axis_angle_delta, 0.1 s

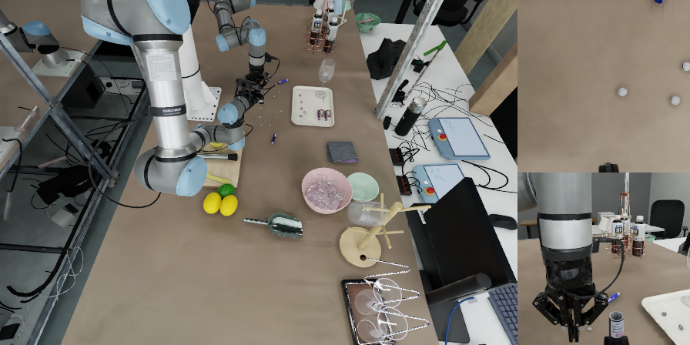R 348 -100 175, 34 88 -35, 93 -36 0, 12. L 333 58 58, 0 0 -100, 93 -36 0, 7. Camera 417 -1132 1011, -3 57 -82, 100 6 0

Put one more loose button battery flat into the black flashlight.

right position: 0.0 0.0 0.0; gripper: 0.0
left position: 0.4 -3.4 8.1; rotation: -0.96 -0.16 -0.23 0.1; gripper: 0.0
